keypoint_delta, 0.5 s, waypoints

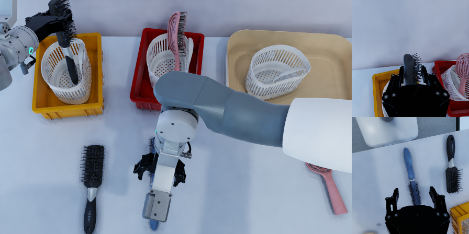R -24 723 194, -15 98 -14, -98 -13 16, 71. L -259 607 546, 21 47 86, 98 -15 -16, 38. Camera 852, 2 90 43, 100 -2 0

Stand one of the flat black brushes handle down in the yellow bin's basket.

R476502475535496535522514514 L505543494464506505538495493
